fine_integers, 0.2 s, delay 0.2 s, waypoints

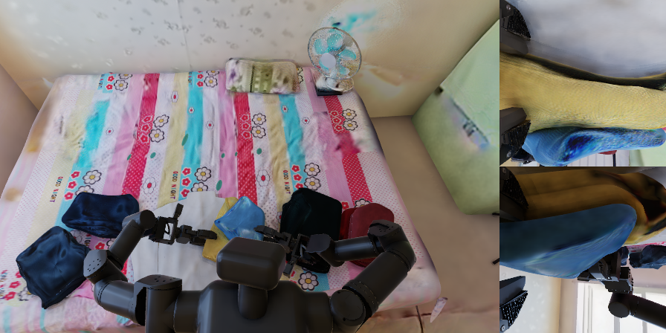R 360 -11 114, 35 92 -16, 5 15 99, 65. L 342 171 58, -2 -90 -44, -1 -44 90, 60. Camera -110 10 1296, 57 1 -82, 2 -100 1
35990,-1076,11419,4002,21908,18634,6488,34160,17098,5807,20220,-185,-122,6005

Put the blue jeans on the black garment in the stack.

36249,-112,11342,4003,21908,18620,1501,34140,17079,5890,20237,-203,-144,2323
